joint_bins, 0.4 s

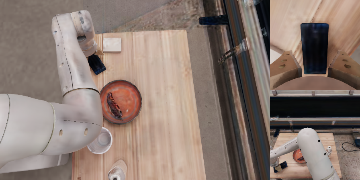R joints 26 58 69 83 -52 75 -17, 419 332 44, -1 0 -100, -89 -45 1, 93. Camera 589 -23 810, 3 23 -97, 99 -10 0

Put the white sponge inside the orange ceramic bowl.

133 123 128 119 134 135 124 254
